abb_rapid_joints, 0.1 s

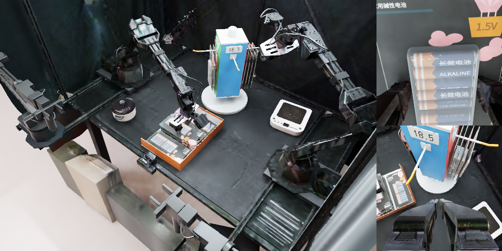R joints -27 -31 14 2 71 0, 131 -190 355, 23 55 -81, 92 -40 -1, 0. L joints -14 34 -11 -1 70 -14, -120 4 48, 1 6 -100, -100 -3 -1, 50. Camera -758 -557 963, 53 44 -73, 64 -77 0
T_ROB_R: MoveAbsJ [-26.7,-31.4,14.2,1.5,70.7,-0.4], vmax, fine, tool0;
T_ROB_R: g_MoveTo 0.0;
T_ROB_L: MoveAbsJ [-14.3,33.7,-11.3,-0.6,70.4,-14.3], vmax, fine, tool0;
T_ROB_L: g_MoveTo 49.7;

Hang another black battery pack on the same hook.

T_ROB_L: MoveAbsJ [-14.4,29.6,-15.4,-0.4,76.5,-14.7], vmax, fine, tool0;
T_ROB_L: g_MoveTo 36.6;
